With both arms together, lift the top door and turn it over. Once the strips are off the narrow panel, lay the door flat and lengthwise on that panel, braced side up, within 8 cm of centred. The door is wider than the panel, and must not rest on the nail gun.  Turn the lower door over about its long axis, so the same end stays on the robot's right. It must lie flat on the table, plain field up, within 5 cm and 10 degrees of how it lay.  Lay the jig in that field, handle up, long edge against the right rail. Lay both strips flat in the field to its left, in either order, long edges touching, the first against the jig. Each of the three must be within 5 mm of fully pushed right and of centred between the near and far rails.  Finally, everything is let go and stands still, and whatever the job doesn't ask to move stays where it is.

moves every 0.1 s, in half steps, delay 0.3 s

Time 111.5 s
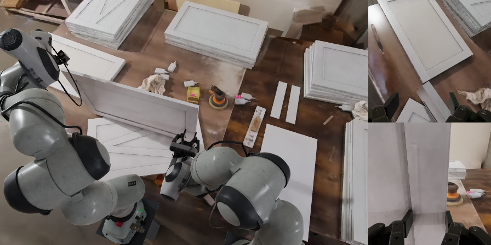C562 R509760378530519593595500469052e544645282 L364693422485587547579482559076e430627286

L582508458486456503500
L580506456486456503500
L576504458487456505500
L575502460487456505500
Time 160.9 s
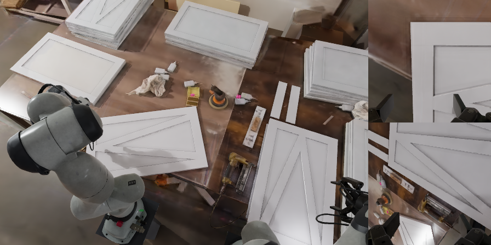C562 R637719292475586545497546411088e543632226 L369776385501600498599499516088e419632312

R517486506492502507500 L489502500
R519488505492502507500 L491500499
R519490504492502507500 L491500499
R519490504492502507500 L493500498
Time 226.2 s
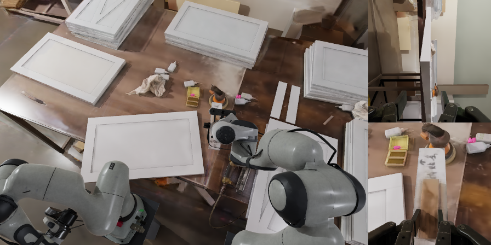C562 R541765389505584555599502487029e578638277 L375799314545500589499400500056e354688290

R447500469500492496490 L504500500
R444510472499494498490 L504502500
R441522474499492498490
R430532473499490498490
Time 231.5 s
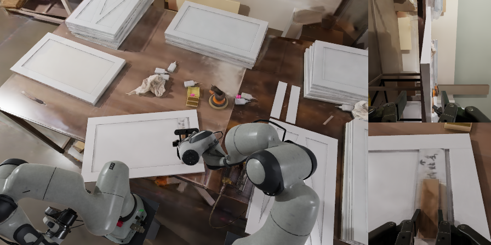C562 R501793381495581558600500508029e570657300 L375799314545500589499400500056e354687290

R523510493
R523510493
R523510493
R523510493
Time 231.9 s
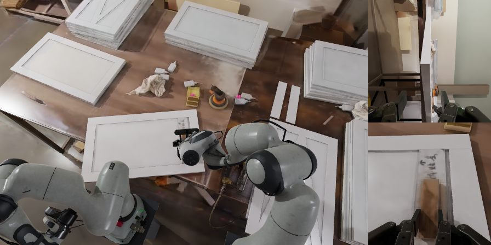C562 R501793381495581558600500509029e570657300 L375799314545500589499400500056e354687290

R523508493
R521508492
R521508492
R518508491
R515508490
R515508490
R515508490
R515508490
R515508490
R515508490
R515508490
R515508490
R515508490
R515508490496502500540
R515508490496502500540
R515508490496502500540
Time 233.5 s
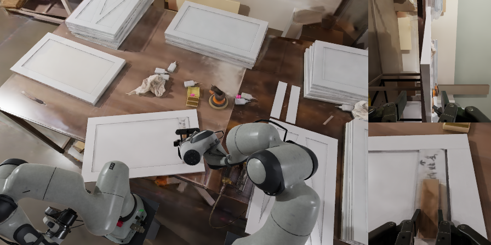C562 R502793381495581558600500508029e570657300 L375799314545500589500400500056e354687290

R509506490496500500540
R496500491498498501536
R488496492498498501525
R488496496498498501513
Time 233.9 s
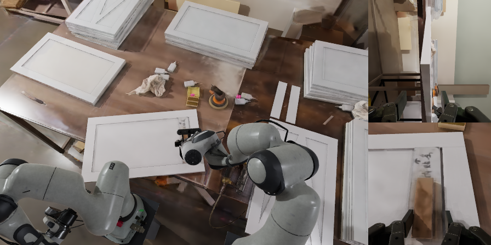C562 R505795381496581558600500507057e571657300 L375799314545500589500400500056e354687290

R490494497
R493496498
R498496501
hold
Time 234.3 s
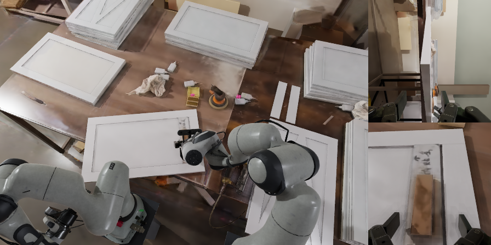C562 R505795380495582557600500508088e571657300 L375799314545500589500400500056e354687290

hold
hold
hold
hold
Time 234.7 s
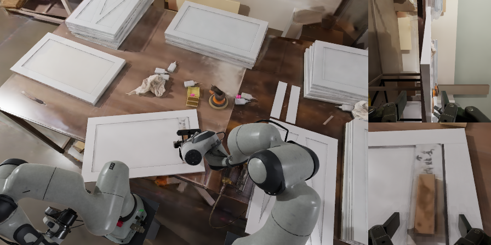C562 R504795380495582557600501508088e571657300 L375799314545500589500400500056e354687290

R501464504
R503432503
R532406516502502499500
R562392528506504498500
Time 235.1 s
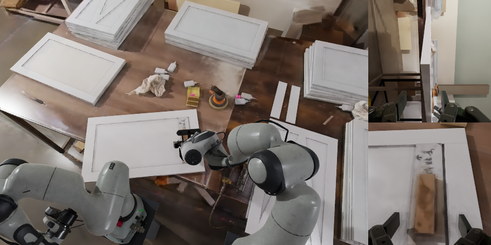C562 R504795380495583556600500508088e571656299 L375799314545500589500400500056e354687290

R591416529505506496500
R604448526503508497500
R606478524501510497500
R578496513499508498500
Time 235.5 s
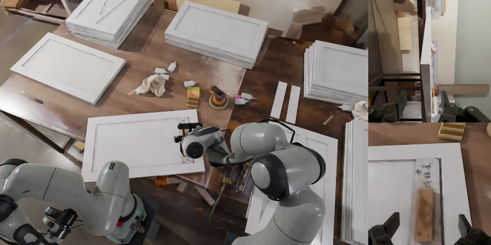C562 R507784384495583556600501507088e572652295 L375799314545500589500400500056e354687290

R572500515499506498500
R572496519499506498500
R580490529499506498500
R566488526
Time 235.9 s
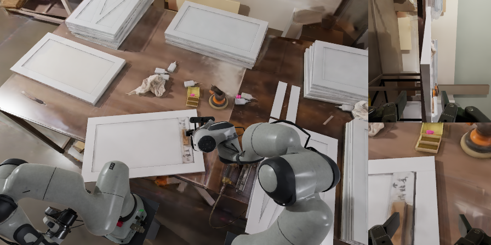C562 R521780389498582557600501502088e576648291 L375799314545500589500400500056e354687290

R568480532502506499500
R571476533502506499500
R578470536502508499500
R564474527
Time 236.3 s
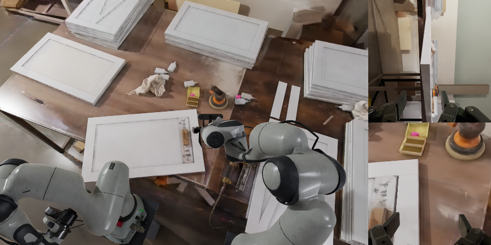C562 R531779393500583556600500500088e580649291 L375799314545500589500400500056e354687290

R568472527
R571470528502506499500
R581466533502508499500
R566470526502506499500
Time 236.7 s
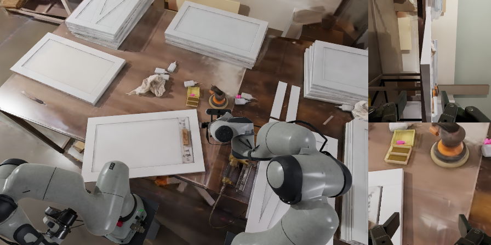C562 R542777398502582556600500496088e583649290 L375799314545500589500400500056e354687290

R568476527501506497500
R571480528501506497500
R581482533501506497500
R564486527
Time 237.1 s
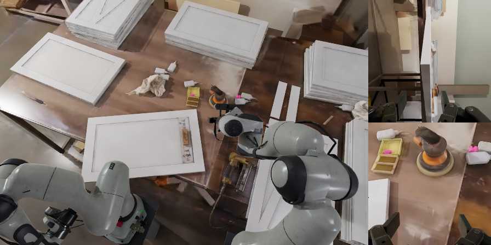C562 R553773404504582557600501493088e586648288 L375799314545500589500400500056e354687290

R567496528502506499500
R570508531500506500500
R579514538500508500500
R560518535
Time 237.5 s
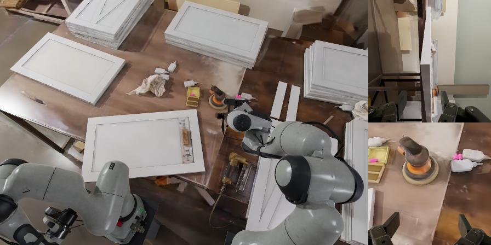C562 R563770408506582557599500490088e588648288 L375799314545500589500400500056e354687290

R561530536499504503500
R563540540500504504500
R571546545500506504500
R556542540
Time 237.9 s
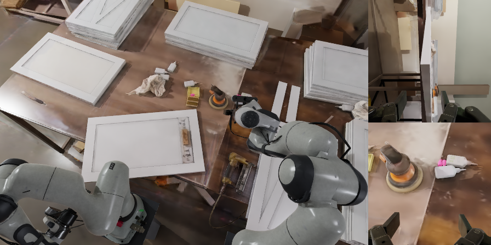C562 R574769411510582557599498486088e591650288 L375799314545500589500400500056e354687290

R557542542
R562542545500504504500
R572542547499506503500
R558538540
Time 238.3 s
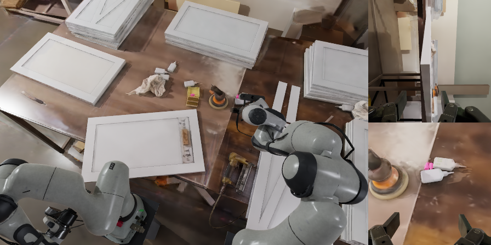C562 R585772416511582556598499483088e595654290 L375799314545500589500400500056e354687290

R561536541501504502500
R566532543501506502500
R576530548500508500500
R562528538
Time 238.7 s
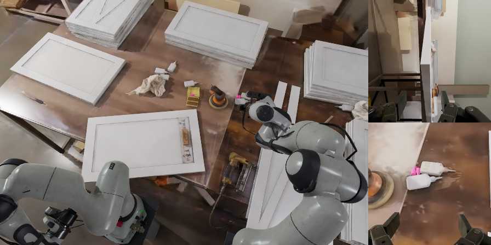C562 R594775421512582556598500480088e600659293 L375799314545500589500400500056e354687290

R565526539498506501500
R568526542498506501500
R578524547498508501500
R560522539498506501500
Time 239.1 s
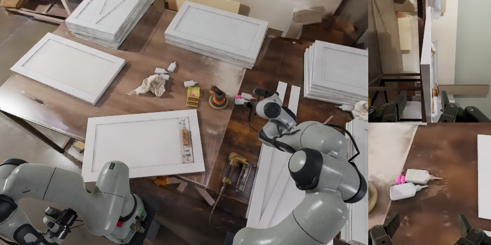C562 R605777426514581556597500477088e604664294 L375799314545500589500400500056e354687290

R563524540498506501500
R565524541499506503500
R576524548499508503500
R560524539499506503500
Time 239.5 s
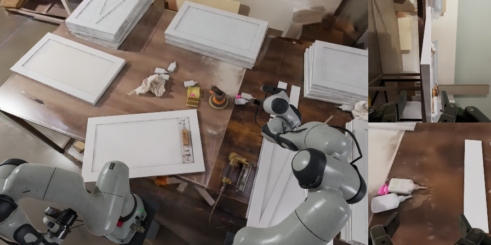C562 R616777431516581556597499474088e608669295 L375799314545500589500400500056e354687290

R563526542499506503500
R566526543496508501500
R576524548496508501500
R559524542499506503500
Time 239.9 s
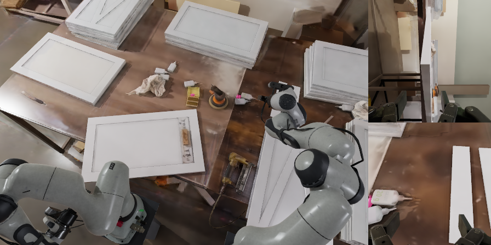C562 R627777436517581556596500471088e612675296 L375799314545500589500400500056e354687290

R561534541499506503500
R565548541499508503500
R570554542497508503500
R561574541499506503500
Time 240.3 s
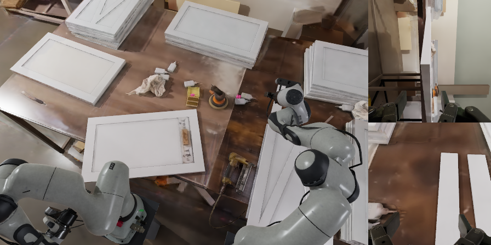C562 R637776441519581555595499468088e615682298 L375799314545500589500400500056e354687290

R548588535
R533592530498504501500
R516590524
R505578519
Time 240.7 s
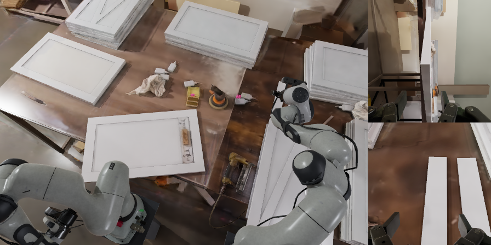C562 R647781445520582554594500465088e616692300 L375799314545500589500400500056e354687290

R499566515
R499554509
R498546507
R500542504
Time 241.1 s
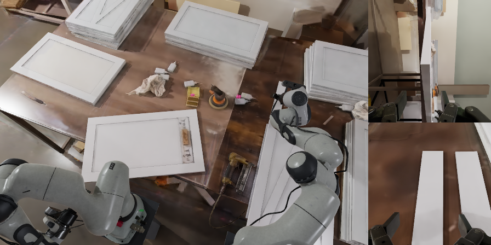C562 R650791447520582554594500465088e615703303 L375799314545500589500400500056e354687290

R498542505
R497544503
R495544504
R494540502
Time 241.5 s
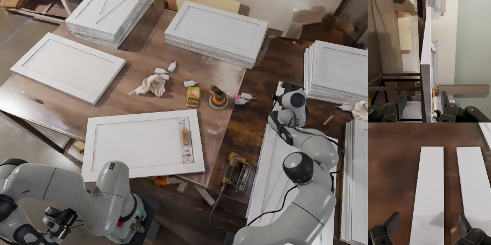C562 R651795448520582554593500464088e614707304 L375799314545500589500400500056e354687290

R494534502
R494528502
R495524504
R494524502
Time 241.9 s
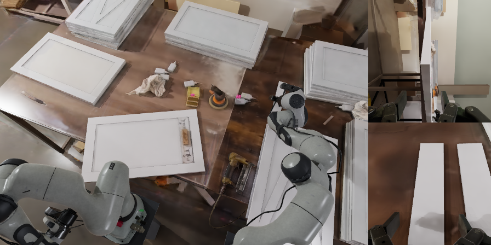C562 R651797448520582554593501464088e614710304 L375799314545500589500400500056e354687290

R496522501
R498518501
R502510499
R504502499
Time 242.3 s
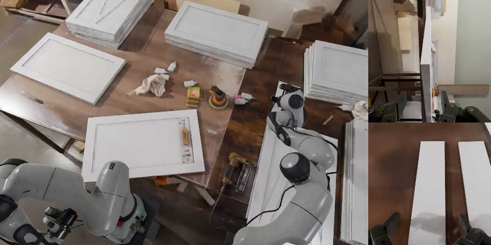C562 R650799448520582554593500464088e613711305 L375799314545500589500400500056e354687290

R504496499
R502496499
hold
hold
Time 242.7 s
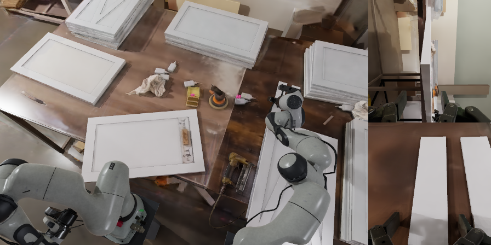C562 R650801448521582553593500464088e612714305 L375799314545500589500400500056e354687290

hold
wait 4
R501498497500502500460
R501498497500504500460
R501498497500504500460
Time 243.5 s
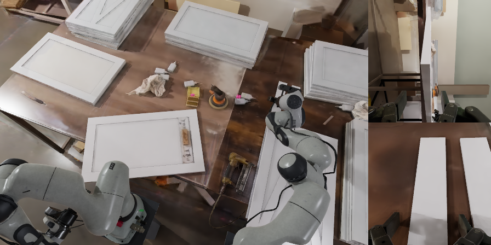C562 R650801449521582553593500464088e612713305 L375799314545500589500400500056e354687290

R500502496498504501463
R502508493498504501477
R502508493498504501481
R502476493498504501481
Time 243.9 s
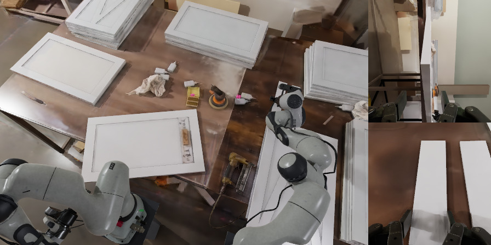C562 R650800449521582554593500464055e612713305 L375799314545500589500400500056e354687290

R502442493498502501481
R493404492
R486370491
R459380477500496500490
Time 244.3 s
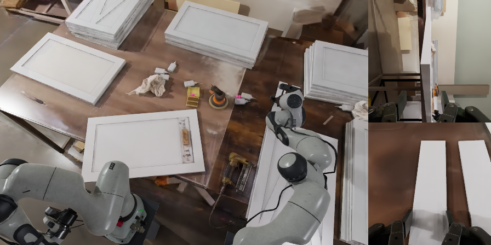C562 R651799449522582553593500462053e612712305 L375799314545500589500400500056e354687290

R432406464498492501490
R413436452497490503490
R402462446497488503490
R400472446501488504490
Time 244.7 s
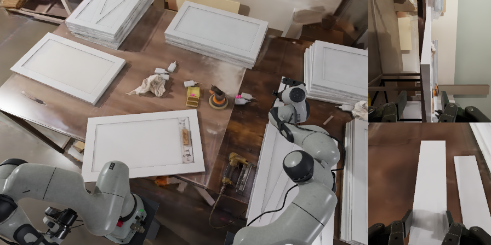C562 R649786449523582553592499462053e613701304 L375799314545500589500400500056e354687290

R398476447503488503490
R424478459503490503490
R425474460503490501490
R421470462504490500490
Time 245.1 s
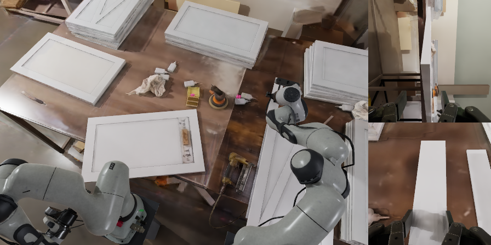C562 R635783442520583552594499465053e614687300 L375799314545500589500400500056e354687290

R410468462504490500490
R424468469504492500490
R421466468504490500490
R415464468504490500490
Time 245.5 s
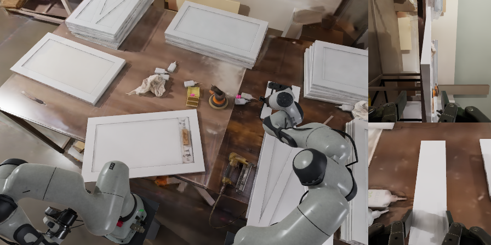C562 R626784437518584551595499468053e613681298 L375799314545500589500400500056e354687290

R405464466504490500490
R421466473504490500490
R419462473504490499490
R416458472504490500490e456440487
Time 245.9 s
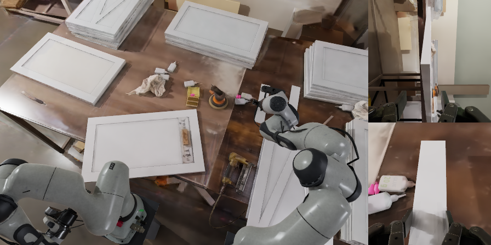C562 R615784431516584551596499471053e611674297 L375799314545500589500400500056e354687290

R406454468504488500490
R422456474506490500490
R421446473506490500490
R418438471506490500490
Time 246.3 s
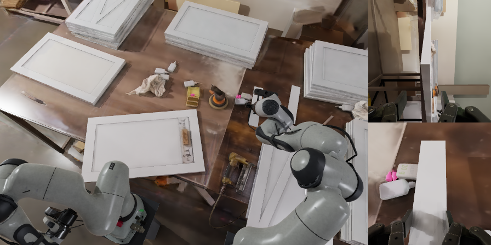C562 R604783426515585551596499474053e607669296 L375799314545500589500400500056e354687290

R411432468504490500490
R424438476504490500490
R420432475504490500490
R415430473504490500490
